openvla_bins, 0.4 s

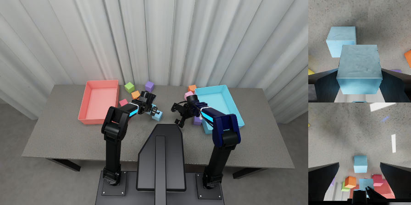R 160 98 1081, -40 28 87, -49 74 -47, 83. L -27 45 1126, 25 11 96, -87 -40 27, 48. Camera 1102, -2 -53 -85

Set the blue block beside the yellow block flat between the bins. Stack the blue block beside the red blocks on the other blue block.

140 130 120 128 128 128 254 159 139 148 129 129 132 90
